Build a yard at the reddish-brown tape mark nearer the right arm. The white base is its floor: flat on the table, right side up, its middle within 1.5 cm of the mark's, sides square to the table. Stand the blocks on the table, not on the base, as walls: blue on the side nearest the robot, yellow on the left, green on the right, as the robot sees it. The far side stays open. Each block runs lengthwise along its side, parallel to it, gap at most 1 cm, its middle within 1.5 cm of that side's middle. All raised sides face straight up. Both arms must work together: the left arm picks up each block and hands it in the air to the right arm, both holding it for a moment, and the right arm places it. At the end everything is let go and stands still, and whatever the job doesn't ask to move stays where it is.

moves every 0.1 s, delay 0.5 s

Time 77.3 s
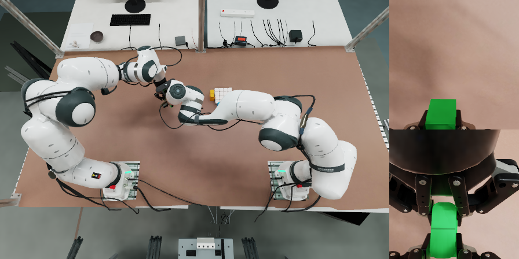C572 R459734372476591534582500557032e578641299 L455739377519594472582500557032e396610307

R500498507 L508502491499502500522
R500499507 L507501492499501500509
R500499506 L506501493
R499499504 L503500495
R498499503 L500499497
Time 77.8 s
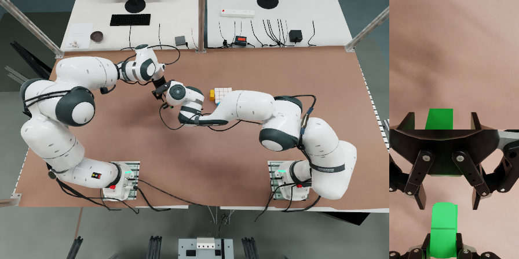C572 R459734370476591533582501558032e578641299 L453738379520594473582499558075e395610307

R497499502 L499499498
R497500502 L498499499
R498500502 L498499499
R498501501 L498499499
R500502499 L498498499
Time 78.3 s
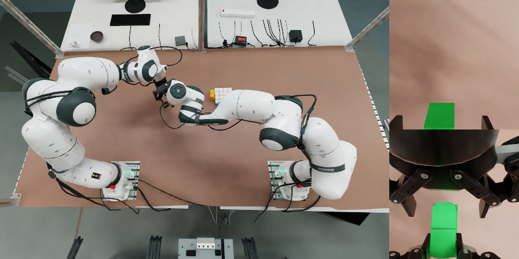C572 R460734371476591533582501557032e579641300 L456739378520594472583500556090e396611307

R502502496 L498497499
R510502487 L498495500
R517502478500501499490 L498493500
R532501478500503500490 L497490501
R544498482500505500490 L497488501
R555495490500507500490 L497485502
R560494496500507500490 L497483502
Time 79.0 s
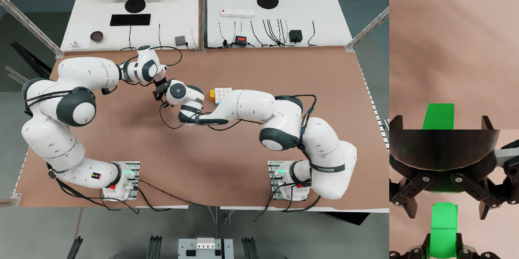C572 R459734371476591534582501557032e579640299 L455739378520594472582500557090e396611307

R561494499500507500490 L497481503
R560495499499507500490 L497481504
R559496499499507501490 L497480504
R558497500499507501490 L497480504
R557497501499507501490 L497481504
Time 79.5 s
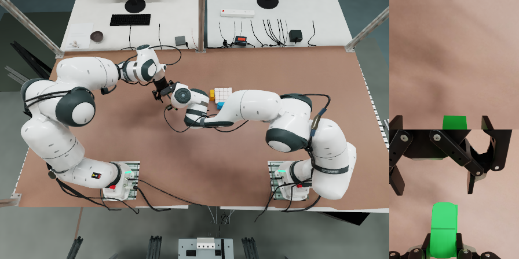C572 R468735368478591536585500553032e582632297 L455738378520594472582500557090e396610307

R556497501499507501490 L496481505
R554496501499507502490 L496481505
R553495501499507502490 L495481505
R553495502499506502490 L494481505
R553495502499506502490 L493481505
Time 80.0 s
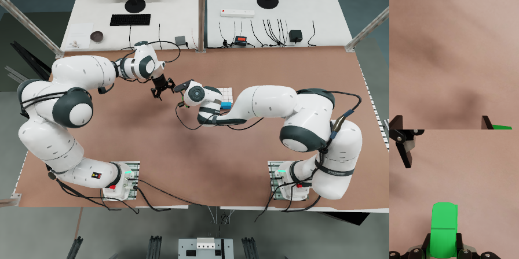C572 R487734372482591538589499545032e590622295 L454733379520594472582499557090e395609305

R553495502500506502490 L492481505
R553496502500507502490 L491481505
R552496502500507502490 L490482504
R551496502499507502490 L489483504
R550495502499506502490 L487484504
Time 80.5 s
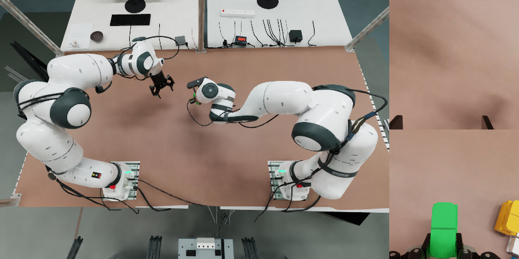C572 R505734376486591539593499537032e597615294 L453728381520594472582499557090e394608304

R550495502499506502490 L486485504
R550495502500506502490 L485486503
R550496502500507502490 L484487503
R549497502500507502490 L484488503
R548497502499507502490 L483489502500503501500
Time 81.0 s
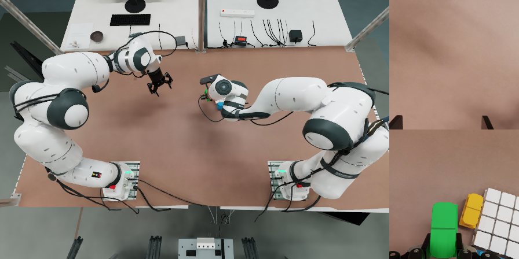C572 R523733382490591541596498528032e603610293 L451724382521594472582499558090e393607303

R548498502499506502490 L482490501500503501500
R547498502500506503490 L482491501501503501500
R547500502500506503490 L481492501501503501500
R547501502500506503490 L480493500501503501500
R546504502500506502490 L479493499501504501500
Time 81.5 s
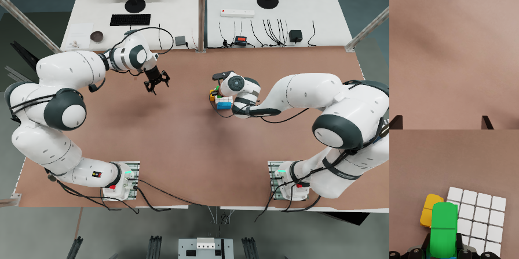C572 R540733387494591542598498519032e609606292 L447721383521594472581500559090e392606302

R545505502500506502490 L479493498501504501500
R531503498500504503490 L483494497501503501500
R523510495500504503490 L483494496501503501500
R516514494500504503490 L484495496501503501500
R513518494500504502490 L484495496501503501500
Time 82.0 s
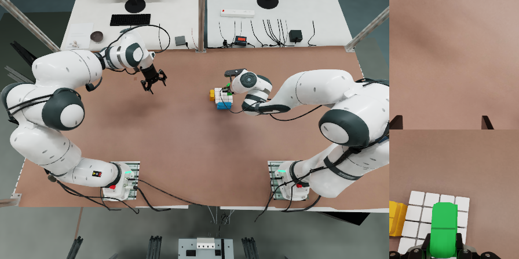C572 R558735392498591542599498510032e614604293 L443720384521594472581500559090e390605301

R507520494500503502490 L484495496501503501500
R502521495 L486495496501503501500
R498520495 L487495495501503501500
R496518495 L488495495501503501500
R496515496500501502490 L489495496501503501500
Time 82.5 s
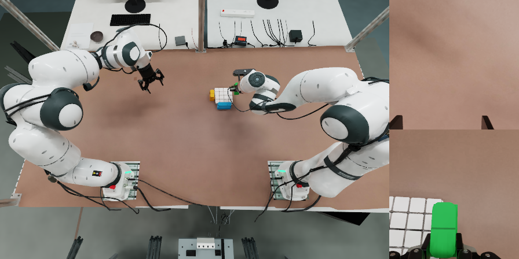C572 R570738394501591542600498503032e616604294 L439719384521594472581500559090e389605300

R496513498 L489495496501503501500
R496512499 L489495496500503501500
R496512499 L489495496500503501500
R496509500 L490495496501503501500
R496507500 L491495497501503501500
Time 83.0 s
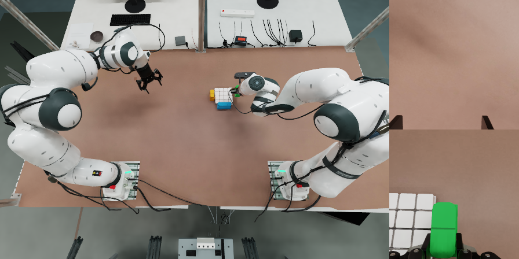C572 R572744394501591542600498500032e614606296 L437719384521594472581500559090e389605300

R495504500 L492495497501503501500
R495502500 L492496497501503501500
R495502500 L494498498
R496502500 L496499498
R497502499 L498501499
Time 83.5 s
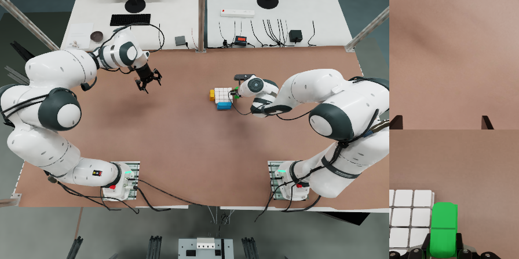C572 R572748393502591542600499499032e612608298 L436719384521593471581500559090e388604299

R498502499
hold
L501501501
L501501501
L501501502
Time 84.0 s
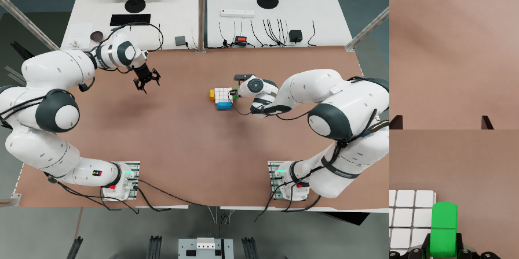C572 R571748393501591542600500499032e611608298 L434717383520594472582499557090e388603298

L501501502
L501501502
L500501502
L500501502
R500503502 L500501502
R499506503 L501501502
R499512504 L501501502
R499516504 L501501502
R499517504 L501501502
R500516503 L501501502
R500514502 L501501502
R500512501 L501501502
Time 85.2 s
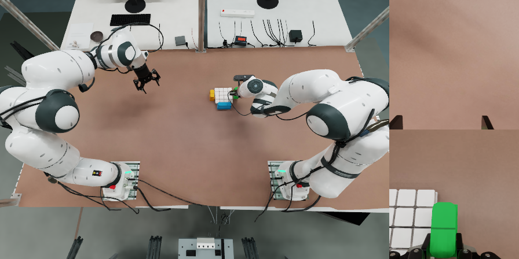C572 R571749393500591542600500500032e610609298 L434717383520594472583500557090e388603298

R500511500 L501501502
R500511499 L501501502
R500508500 L501501502
R500506500 L501500502
R500503501 L501500502
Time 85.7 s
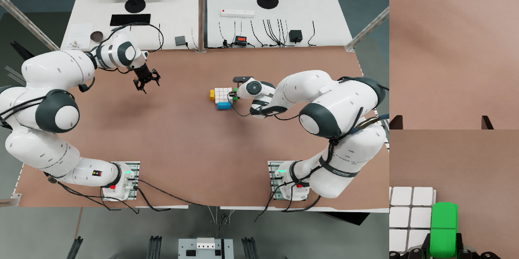C572 R571754394500591542600500500032e607612301 L434717383520594472583500556090e388603298

R500502501
hold
hold
hold
R500501500500500500540
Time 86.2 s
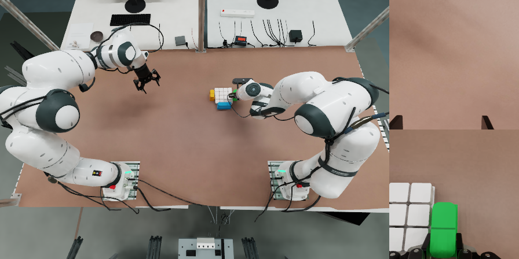C572 R571757393500591542600500500032e605614301 L434718383520594472583500556090e388603298

R500501500500500500540
R500501500500500500540
R500501500500500500540
R500500500500500500535
R500500500500500500522
R500499500500500500509
